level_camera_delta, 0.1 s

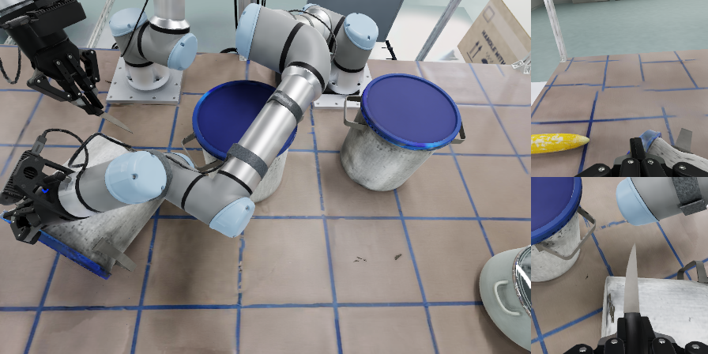R -312 440 399, 34 88 -33, -40 -18 -90, 17. L -436 526 201, -89 45 -5, -3 5 100, 0. Camera 795, 5 87 49, 100 -6 0

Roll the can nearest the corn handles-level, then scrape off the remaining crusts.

R502494502501500501483 L501506499501500499499
